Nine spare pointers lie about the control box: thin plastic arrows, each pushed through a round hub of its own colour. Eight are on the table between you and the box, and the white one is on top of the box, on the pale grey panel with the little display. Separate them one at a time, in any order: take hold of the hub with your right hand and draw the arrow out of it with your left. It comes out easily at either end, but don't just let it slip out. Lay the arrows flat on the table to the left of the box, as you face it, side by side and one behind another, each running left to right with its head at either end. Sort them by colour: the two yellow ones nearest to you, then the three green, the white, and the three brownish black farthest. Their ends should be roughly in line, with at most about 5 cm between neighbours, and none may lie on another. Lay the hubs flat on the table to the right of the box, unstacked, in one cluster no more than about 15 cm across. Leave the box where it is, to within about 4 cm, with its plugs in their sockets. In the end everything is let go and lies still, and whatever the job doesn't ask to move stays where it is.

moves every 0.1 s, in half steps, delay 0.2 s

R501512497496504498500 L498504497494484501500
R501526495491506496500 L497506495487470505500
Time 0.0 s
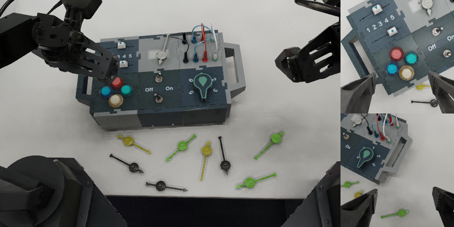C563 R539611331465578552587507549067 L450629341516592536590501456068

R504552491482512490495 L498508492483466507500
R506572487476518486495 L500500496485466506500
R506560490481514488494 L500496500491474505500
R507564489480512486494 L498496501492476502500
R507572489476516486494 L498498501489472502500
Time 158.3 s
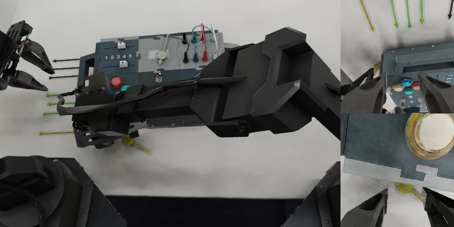C563 R455669319506598519596489525040 L417642343541591492517501599039

R514536496
R515534498
R512528497500500496495
R512526497500500496495
R514526496499500494494
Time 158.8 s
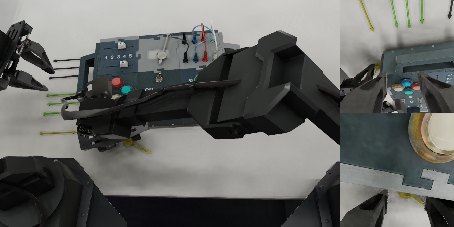C563 R455672319506598519596489525040 L417642343541591492517501599039

R517524497499498494494
R516524495499498494494
R511518498500500496494
R506512499500500496494
R503506501499500498494
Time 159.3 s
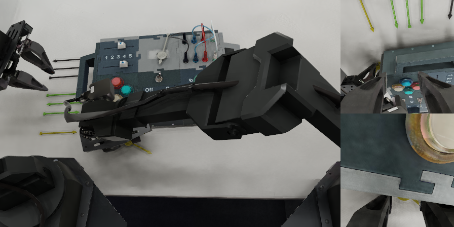C563 R456674319508598519596488525029 L417642343541591492517501599039

R503506501499500498494
R503506501499500498495
R504506500499500498495
R501492502499500498507
R498478501
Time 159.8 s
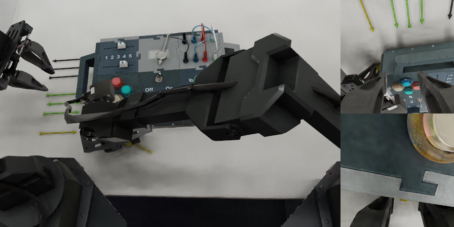C563 R456675319508598520596487526025 L417642343541591492517501599039

R512454497498496501500
R524432493496492505500
R517434497497494506500
R527440495495490508500
R545442490491484508500
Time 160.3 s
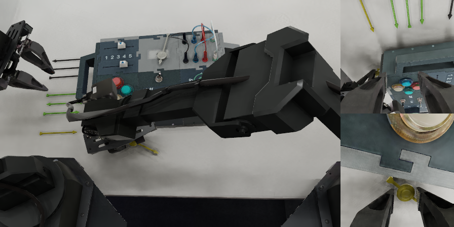C563 R460670317509598518595486529025 L417642343541591492517501599039

R556436488487480510500
R560434488487482510500
R564440486486482508500
R564444486486482508500
R563446484486482508500
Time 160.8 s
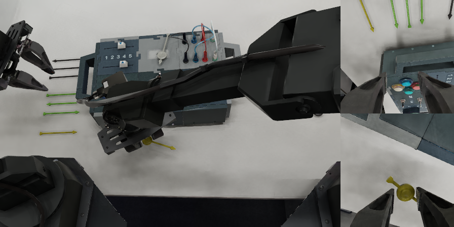C563 R471660313504599510589492544025 L417642343541591492517501599039

R564446483485482506500
R545460490491488505500
R534474494495494503500
R525480495495494503500
R515484498497448502500
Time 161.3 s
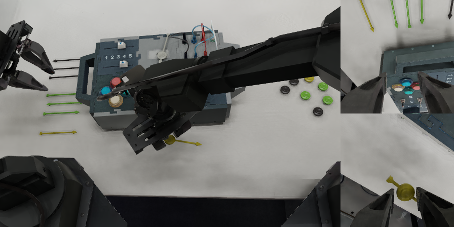C563 R483651309501600501582499557025 L417642343541591492517501599039

R508488502497406502500
R504492502499382503500
R502494503499378503500
R499494503499378503500
R498492504499378503500
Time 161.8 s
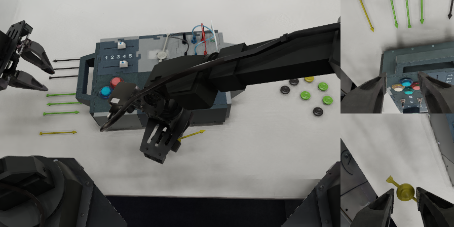C563 R486649308501600499533501594025 L417642343541591492517501599039

R499494503499378503500
R498494501499376503500
R498494501499376503500 L512502493
R498494501499376503500 L522502487
R498494501498388504500 L545502474502504499500
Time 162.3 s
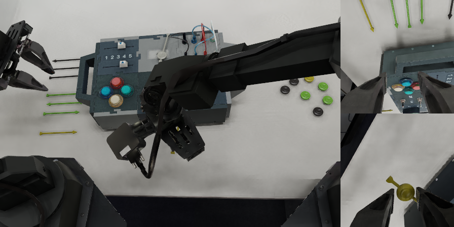C563 R486649308501600499437502577025 L417642342541591492517501599039

R499494498498396504500 L563500465
R500494500499420503500 L563502465501504497500
R500494500499428503500 L566500466
R500494500499428503500 L570502461498502497500
R502496499498424501500 L574504456
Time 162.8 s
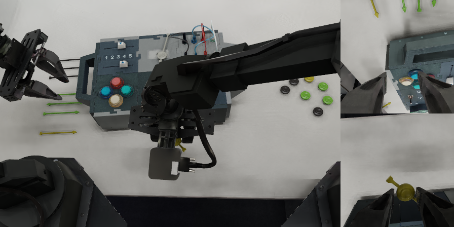C563 R486649309501600499400501504025 L427642336542590491519500598039

R502496499498446501500 L557504466
R508494498498472504500 L557504466500502496500
R511492496497488506500 L563504461
R515488494496492509500 L571504456498502497500
R513492499497496506500 L556504465
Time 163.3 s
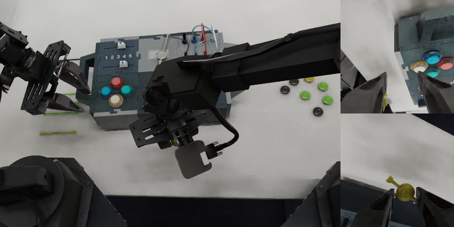C563 R487649308500600499408500461025 L440643328544590491520500598039

R517494497495494508500 L556506465498504497500
R522498494494490510500 L564506462
R525500495494488513500 L572506457498504497500
R520500498496492509500 L557506466
R512504500497496506500 L548508472
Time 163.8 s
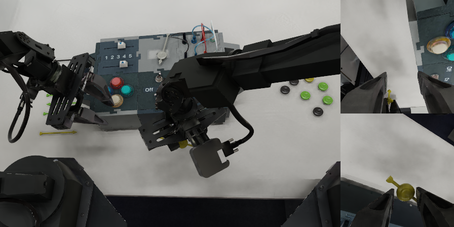C563 R489648307495600496411494454025 L452644322545589490522500598039

R506508499496496505500 L543508475498500497500
R504508500496498505500 L541508476
R504508502495498503500 L534506480
R504508502 L528506481
R505510501496500500500 L522506482
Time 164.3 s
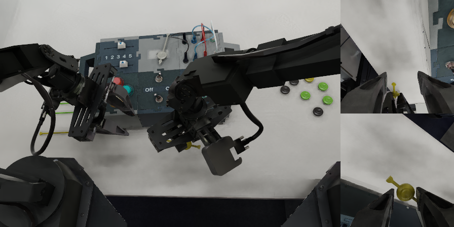C563 R491649306490599494415488448025 L463645316547588489524499597039

R507510500 L514506489
R507510500 L513506490
R507508500 L513506490497500499500
R505508501 L513508487
R505506501 L513508487
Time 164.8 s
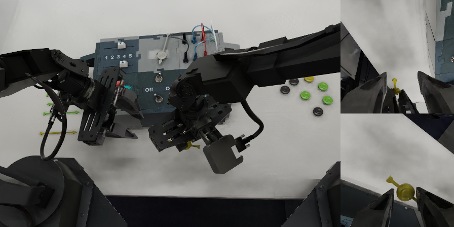C563 R491649307488599492416486447025 L468645314547588490524498597039

R505506501 L513508487
R506506499 L510508489
R503504498 L504508491
L499506491
L501504495
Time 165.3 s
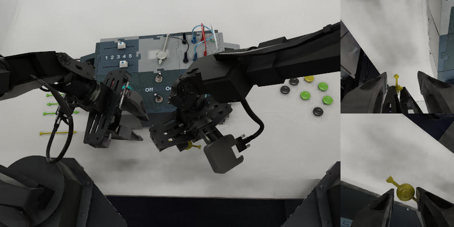C563 R492650307488599492416486448025 L470645313548587490524498597039

L500506493
L500506493
L500504493
hold
hold
hold
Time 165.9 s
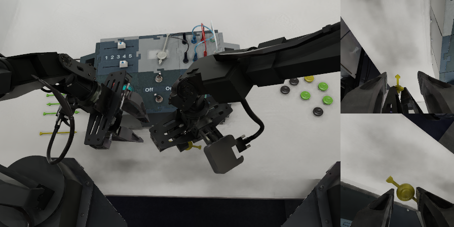C563 R492650307489599492416486448025 L470646312547587489524499597039

L510506497499500498495
L520512491498500497495
L544518484498500492494
L561524478498498489494
L546518484500500493494
L533510490501500497494
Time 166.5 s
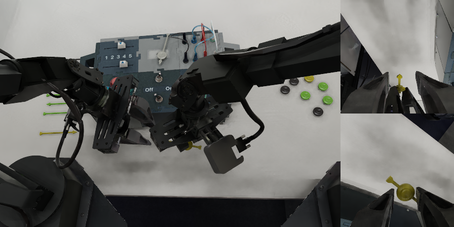C563 R492650306489599491416486448025 L475648310550586488523501597033

L527504495501498497494
L521500497502500499494
L512498500502500499494
L506496506502500499494
L504496507502500499494
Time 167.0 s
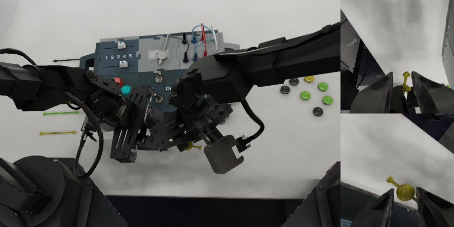C563 R492650306489599491416486448025 L481651307552585487523501597023

L505496509502500499494
L504496507502500499494
L504496507502500499494
L503498505502500499495
L502498503500500500495
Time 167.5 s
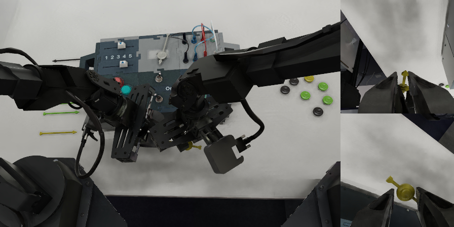C563 R492650306489599491416486448025 L482651308552585488523500597011

L501498502500500500495
hold
hold
hold
hold
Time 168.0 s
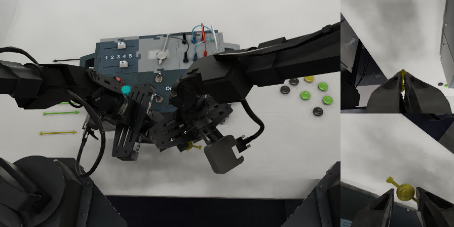C563 R492650306489599491416486448025 L482650308552585488523500597002

L489500502499500498507
L478500506
L458500508
L442502508
L431500513
L426498513
R508498502 L420498514
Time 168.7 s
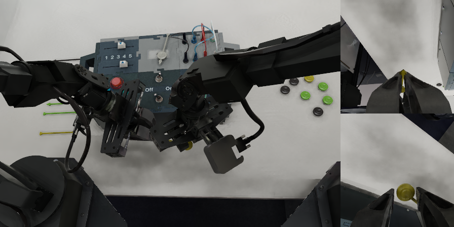C563 R492650307489599491416486448025 L476650310552584487523500597002

R516496507 L417498517
R519494509 L417496517
R514494508 L445498509
R523490512501508502500 L448496514501496502500
R537488515498516501500 L439494515500496500500
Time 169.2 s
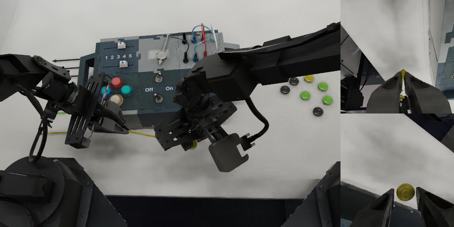C563 R494650307490599491416486448025 L459649315552584487522501598002

R547486521498522501500 L423492527502492499500
R533490517498520501500 L442496520500494500500
R535490516498520501500 L443496517500496500500
R542490517498524501500 L437496519500498500500
R552486521497530499500 L422494525500492500500
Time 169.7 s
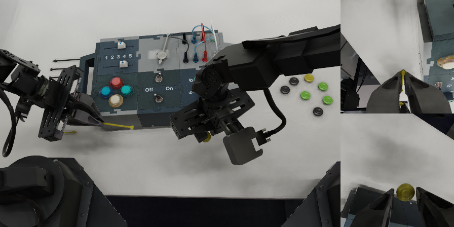C563 R502649310489599491411486457025 L446648319553584490518501598002

R538490517500522500500 L443496517
R539492514497522499500 L443494517500496500500
R542492517497524499500 L436494521500496500500
R553492522497530499500 L420494526500492500500
R538492517498522501500 L441496518
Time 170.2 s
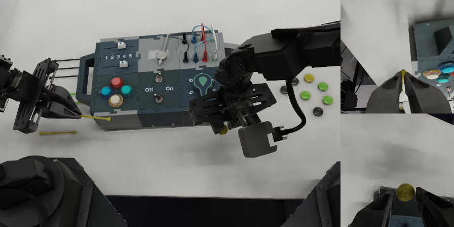C563 R510647313488599491405486471025 L435647323553584491514501599002

R539496514497522499500 L443498517502496499500
R545498518497526499500 L434498522502496499500
R554500521496530500500 L422498525500494500500
R561506524496534500500 L424518524500492500500
R565512524496536500500 L430536523501492502500
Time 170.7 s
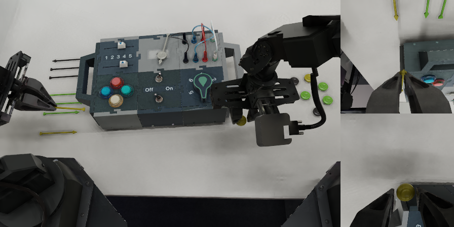C563 R521646318487599492401486491025 L419646329554584494509501600002

R553512520496530500500 L446538518
R549516520497528502500 L465552511503494501500
R550522517497528502500 L479566508503494501500
R551524519497530499500 L484574505501492502500
R556532520496534500500 L490578503500494500500
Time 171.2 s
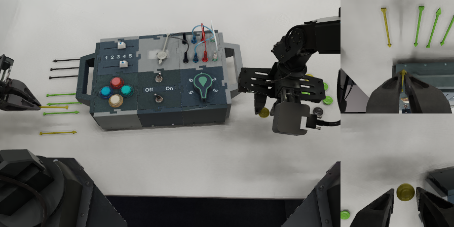C563 R533649323485598492402486515025 L407654333554584497504501600002

R558536519496536500500 L494580501503494501500
R550532517496530500500 L496564500503494501500
R554534517496530500500 L496542500
R560538518494534501500 L499528498
R549530515497528502500 L499516498
